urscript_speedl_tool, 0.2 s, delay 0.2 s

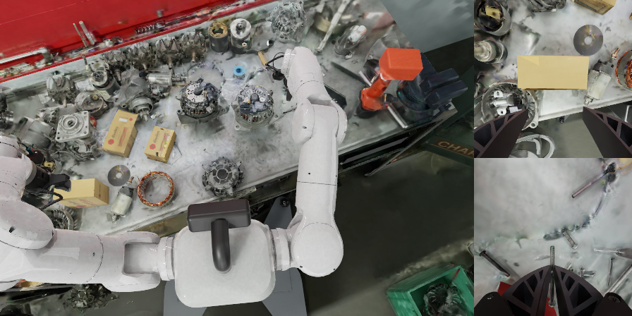R 216 1074 691, 8 96 27, 27 -28 92, 4. L -548 917 238, 0 100 0, 99 0 12, 70. Camera 1150, -1 94 35, 100 1 0

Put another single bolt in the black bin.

speedl(in_tool([-0.043, 0.057, -0.269, 0.03, -0.06, 0.27]), a=5) # right
rq_move(255) # right
speedl(in_tool([0.000, 0.000, 0.000, 0.00, 0.00, 0.00]), a=5) # left
rq_move(30) # left
